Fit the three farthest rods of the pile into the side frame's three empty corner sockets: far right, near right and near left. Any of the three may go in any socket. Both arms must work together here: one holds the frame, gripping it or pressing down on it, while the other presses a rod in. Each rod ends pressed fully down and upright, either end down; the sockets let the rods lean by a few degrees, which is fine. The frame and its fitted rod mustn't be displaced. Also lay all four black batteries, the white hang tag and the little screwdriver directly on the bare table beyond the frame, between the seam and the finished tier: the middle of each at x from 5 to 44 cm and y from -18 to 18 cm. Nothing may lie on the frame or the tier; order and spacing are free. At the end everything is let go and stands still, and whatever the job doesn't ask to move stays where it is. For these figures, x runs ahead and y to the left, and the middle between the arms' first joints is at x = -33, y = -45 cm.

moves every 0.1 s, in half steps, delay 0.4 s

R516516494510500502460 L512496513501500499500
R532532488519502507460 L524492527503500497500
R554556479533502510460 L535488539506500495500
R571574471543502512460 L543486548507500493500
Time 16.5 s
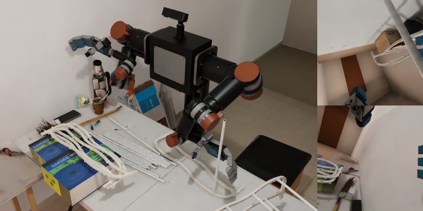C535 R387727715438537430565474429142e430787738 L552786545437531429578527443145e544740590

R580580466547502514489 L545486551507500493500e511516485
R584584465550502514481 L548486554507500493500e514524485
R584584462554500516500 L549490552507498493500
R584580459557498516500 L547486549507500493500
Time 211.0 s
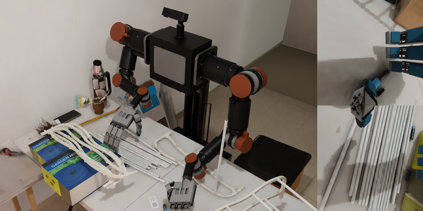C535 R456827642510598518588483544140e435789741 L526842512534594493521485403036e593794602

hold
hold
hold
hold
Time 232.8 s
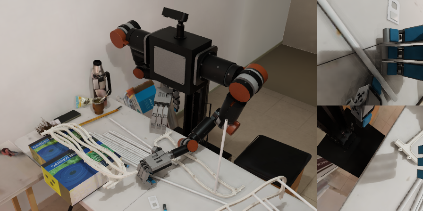C535 R516824694510597523570477567141e466794782 L485844580503600495447498415013e585792645

Le513506491
hold
hold
hold
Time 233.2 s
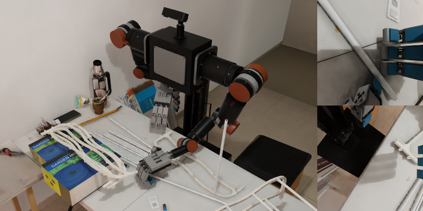C535 R516824694510597523570477567141e466794782 L485845580503600496448498415013e584792644

L501502499500498500496
L504502499
L504502499
L504504499e513506488
L501502499e512506489
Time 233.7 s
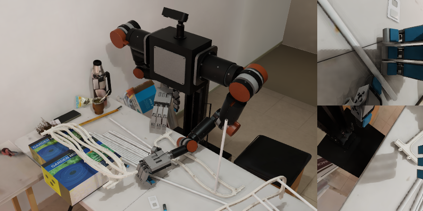C535 R516824694510597523570477567141e466794782 L485845580503600495448497415011e586793643

L500502500
hold
hold
hold
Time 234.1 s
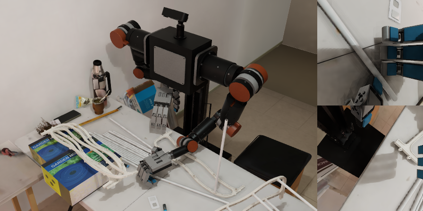C535 R516824694510597523570477567141e466794782 L486845580502600496448498415009e587793643

hold
L501502499500500500491
L501502499500500500491
L501500499
L501498499
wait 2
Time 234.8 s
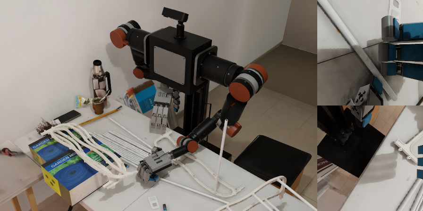C535 R516824694510597523570477567141e466794782 L486845580502600496448498415000e587794643

hold
hold
hold
R503502503 L506484500
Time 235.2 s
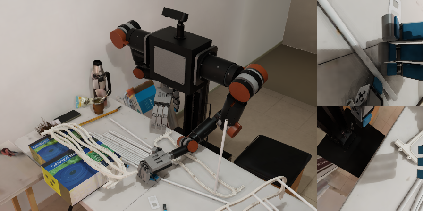C535 R516824695510597523570477567141e466794782 L486844580502600496448498414000e590795642

R505506509 L511466501499500499500
R504508507 L521468497478514496500
R501508501 L530476495461526495500
R500508500 L537482494455530492500
R500508500 L540484491449532491500
R499508499 L540484491448532493500
R497508500 L539484492451532493500
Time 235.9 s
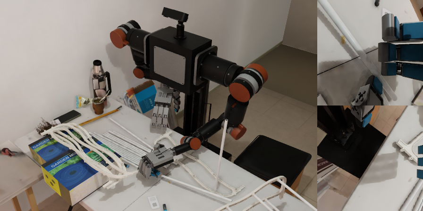C535 R516826696510597523570477567141e466794782 L491838579504597475437483424000e600797637

R499508501 L539484492451534493500e568500444
R500508500 L540482491449534491500
R500508500 L539482489449532491500
R500508500 L539484489449532491500
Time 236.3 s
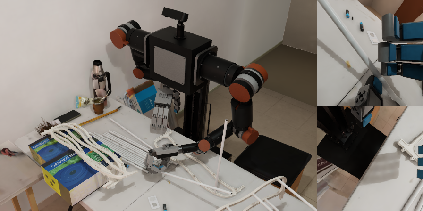C535 R516828696510597523570477567141e466794782 L500834577497579438420462455000e615799627

R500506500 L540484491449532491500
R500506500 L540482491449534491500
R500508500 L539484489449534491500
R500508500 L538482488448532493500
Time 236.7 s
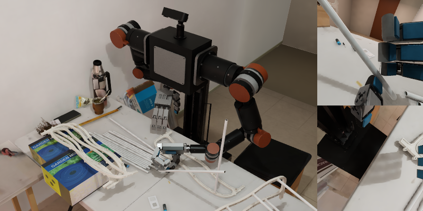C535 R516829696510597523570477567141e465795782 L509829575482549415410456494000e628797615

R500508500 L539482489451532493500
R497508500 L540482491449532491500
R497506500 L554484489452530492500
R500506500 L567488488458528495500
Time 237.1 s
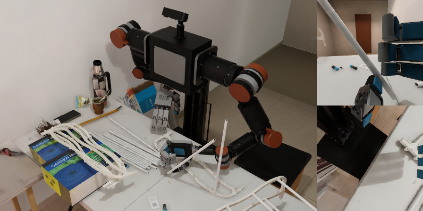C535 R516831696510597523570477567141e465795782 L516825573463518409411465529000e638792605

R500506500 L583496488472518498500
R500506500 L594502488487510501500
R500506500 L597506491496506501500
R500506500 L597508491500502503500
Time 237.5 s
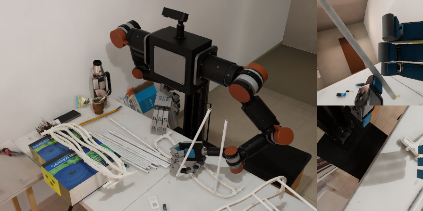C535 R516832696510597523570477567141e464795782 L528821570442487420421487560000e650784597

R500506500 L595510493e550474538
R500504500 L597510491500500503500e542478541
R500504500 L597506488
R500506500 L594508488504496499500
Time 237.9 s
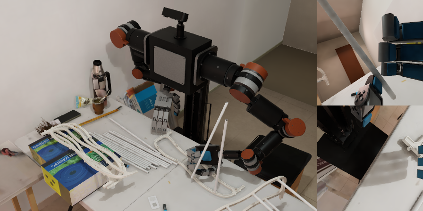C535 R516834696510597523570477567141e464795781 L548821568438480424425488565000e663775599

R499506499 L593506484507492493500
R497506500 L595504480508490491500
R499506501 L592504477512484487500e530474537
R500506500 L589502471517476480500e527476543
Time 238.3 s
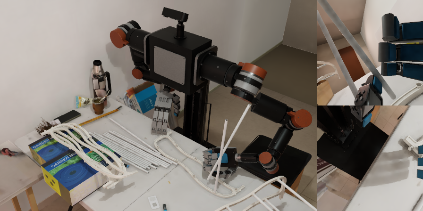C535 R516835695510597523570477567141e464795781 L572822565440481423423486563000e673768606

R500506500 L585498467517474477500
R500504500 L581498468517474477500
L559498476512482484500
R500502500 L539498484509488489500
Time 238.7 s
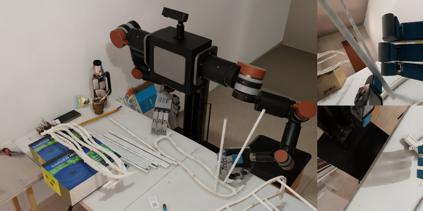C535 R516836696510597523570477567141e463795781 L592823559451498413413491549000e680761612

L519500491505494493500e499504511
Le495512510
L500498497
hold
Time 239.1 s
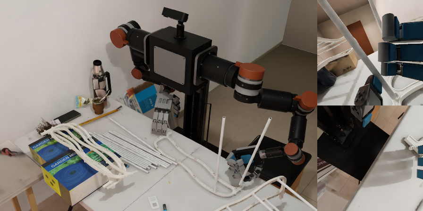C535 R516837696510597523570477567141e463795781 L603823554463511408407497537000e683757616

hold
hold
R500502500
R500506500
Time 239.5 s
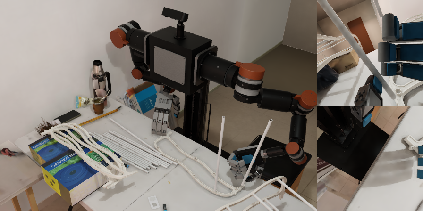C535 R516837696510597523570477567141e463795781 L604823554463511408407497537000e683757617

R500506500
R500506500
hold
hold
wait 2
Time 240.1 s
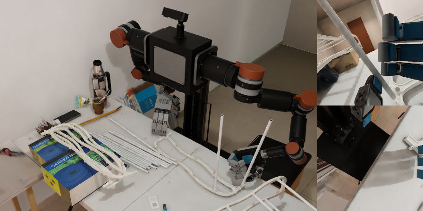C535 R516838695510597523570477567141e463795781 L604823554463511408407497537000e683757617

hold
R500504500
R500504500
hold
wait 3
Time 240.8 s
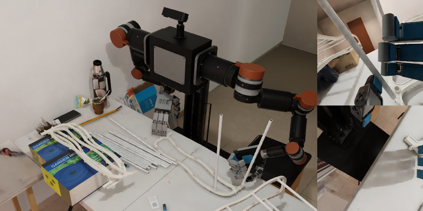C535 R516838695510597522570477567141e463795781 L604823554463511408407497537000e683757617

R499504501
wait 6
L484504501506500500500
L469508501510502499500
L466508501510502499500
L467508500511502498500
L482504500
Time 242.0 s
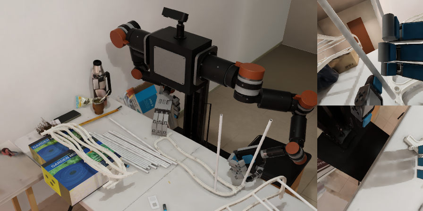C535 R516838695510597522570477567141e463795781 L603823554463513408407497536000e683758615

L496500501e496508504
Le497508508
hold
hold
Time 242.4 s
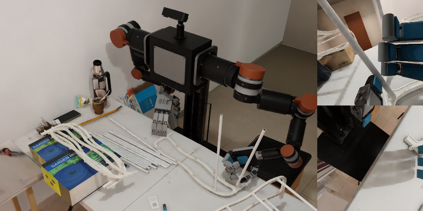C535 R516838695510597522570477567141e463795781 L597825554462520410407495538000e681759610

hold
L500502497496498504500
L499504493491498505500
L500504494
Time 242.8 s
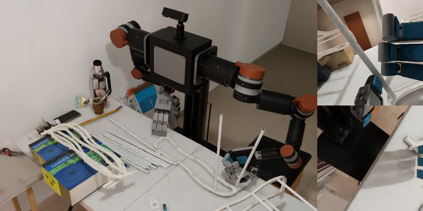C535 R516838695510597522570477567141e463795781 L597825554462520410407495538000e681760611

L502502496
hold
hold
hold
hold
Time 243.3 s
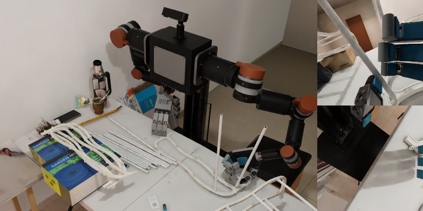C535 R516838695510597522570477567141e463795781 L597825553463516409407495537000e681760612

L501502499
L501504499
hold
L500504497
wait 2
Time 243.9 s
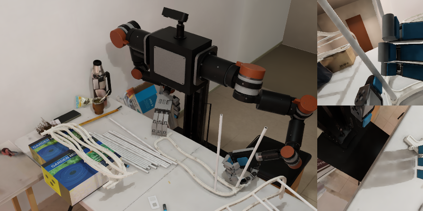C535 R516838695510597522570477567141e463795781 L597826553463516409407495537000e680761611

hold
hold
hold
L500502500
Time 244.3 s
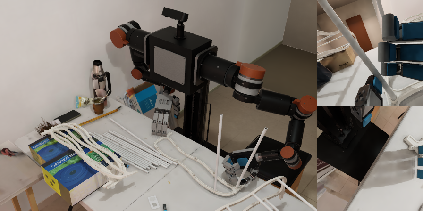C535 R516838695510597522570477567141e463795781 L597826552463516409407495537000e680761611

L499502499
L499504499
hold
hold
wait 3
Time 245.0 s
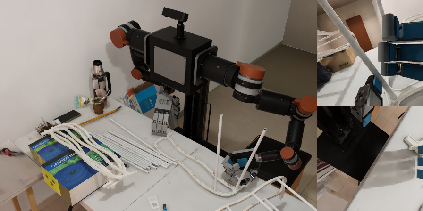C535 R516838695510597522570477567141e463795781 L597827552463515409407495537000e680761611

hold
L501500501496500498500
L500500503492500497500
L498500504487500498500
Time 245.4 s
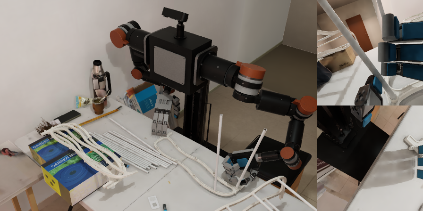C535 R516838695510597522570477567141e463795781 L597827552463515408407495537000e680761612

L498500507483500496500
L500500508483500493500
L500500508485500495500
L498502507486500496500
L498502504489500497500e496510525
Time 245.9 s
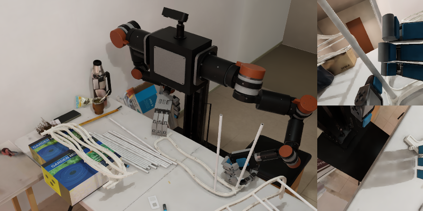C535 R516838695510597522570477567141e463795781 L596827553463507407407502537000e681761615

Le496510517
hold
hold
hold
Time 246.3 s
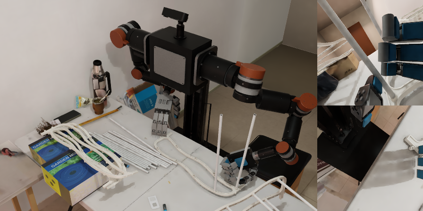C535 R516838695510597522570477567141e463795781 L596827555463500407407507537000e681762619

L500502500
L501506501
L501506501
L500506500497500500500
L500506500
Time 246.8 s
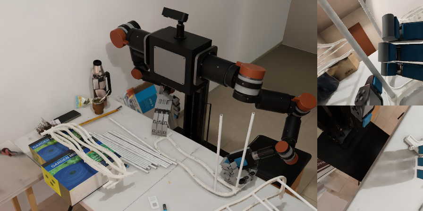C535 R516838695510597522570477567141e463795781 L596828555463499407407508537000e680763621

L500504500
L500504500
L500504500
Le494510508
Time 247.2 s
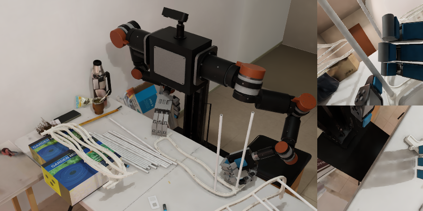C535 R517838695510597522570477567141e463795781 L596828555463498407408508537000e680763621

Le494510508
hold
hold
hold
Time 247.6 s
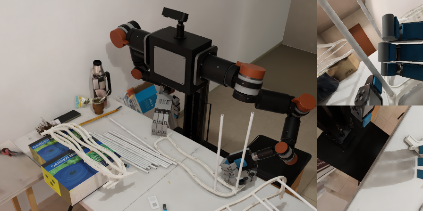C535 R517838695510597522570477567141e463795781 L596829555462498407408508537000e680764621

L500502500500500500520
L500500500500500500520
L501500501500498500510
hold
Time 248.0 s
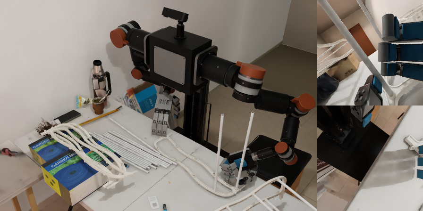C535 R517838695510597522570477567141e463795781 L596829555463498407408508537000e679765622

hold
hold
hold
L501498510
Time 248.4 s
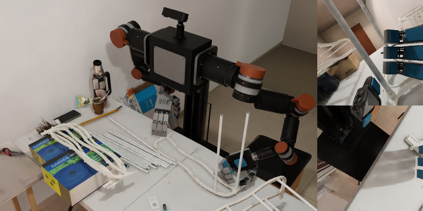C535 R516838695510597522570477567142e463795781 L596829555463498407407508536017e679765622

L503496521
R499494501 L508482530
R499486501 L512470538
R500470500 L513468539
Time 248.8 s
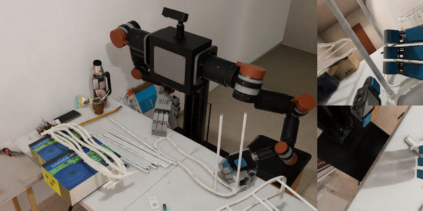C535 R516838695510597522570477567142e463795781 L596829556463498407407508536017e680764624

R500458500 L514466536
R503444500 L509480519
R503432500 L503496503e494508511
R503462500 Le493512507
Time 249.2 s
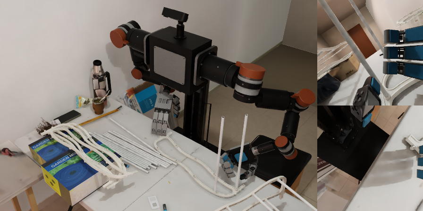C535 R516833696509597523570477567142e464795781 L598822564463498407407508536018e681761631

R501494499
hold
hold
hold
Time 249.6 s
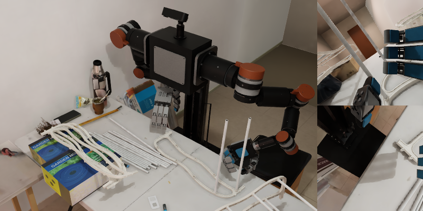C535 R516823696510597523570477567142e467794782 L599821566463498407407508536018e682759635

hold
R495500497e497500500
R478504487501502501500e494502500
R452510476504506504500e493502498
R428512465505510506500e492502500
R409514458507512505500e489502499
R390514458507514505500e484504501
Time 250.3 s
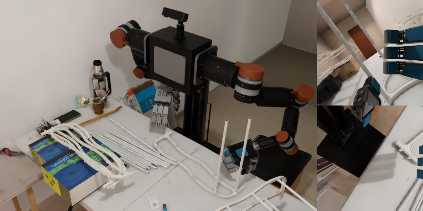C535 R512824693509597524571477566142e466794782 L599821566463498407407508536018e682760635

R372512459505516506500e484504501
R359510462505516506500e484504501
R350508470505518506500e486504502
R341504478503520506500e486504502
